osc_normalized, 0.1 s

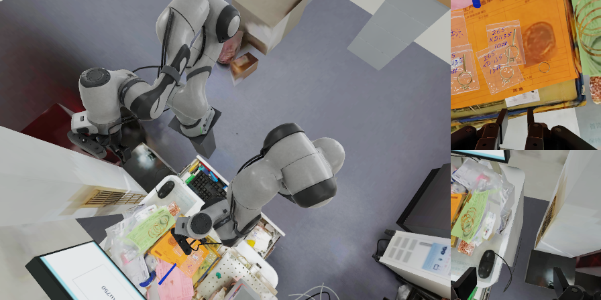R 349 -358 396, 48 -2 -88, 3 -100 4, 88. L 459 31 98, 26 -7 -96, -34 -94 -2, 27. Camera 270 86 1169, -21 -13 -97, -53 85 0

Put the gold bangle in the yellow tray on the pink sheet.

[0.000, 0.000, 0.000, 0.000, 0.000, 0.000, -0.99, -0.037, 0.075, -0.027, -0.022, -0.031, 0.036, 0.41]
